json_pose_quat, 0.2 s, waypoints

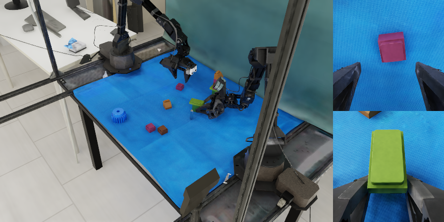R 73 -61 18, -44 79 -43, 87 48 -1, 31. L 118 120 62, -1 -1 -100, -25 97 -1, 57. Camera -711 -804 891, 48 60 -64, 78 -63 0
{"right": {"position": [0.073, -0.061, 0.018], "rotation": [0.464, -0.431, -0.726, -0.268], "gripper": 0.031}, "left": {"position": [0.118, 0.120, 0.062], "rotation": [0.003, 0.126, -0.992, 0.004], "gripper": 0.057}}

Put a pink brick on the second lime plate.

{"right": {"position": [0.076, -0.059, 0.019], "rotation": [0.465, -0.433, -0.723, -0.271], "gripper": 0.016}, "left": {"position": [0.119, 0.125, 0.055], "rotation": [0.003, 0.182, -0.983, 0.003], "gripper": 0.058}}
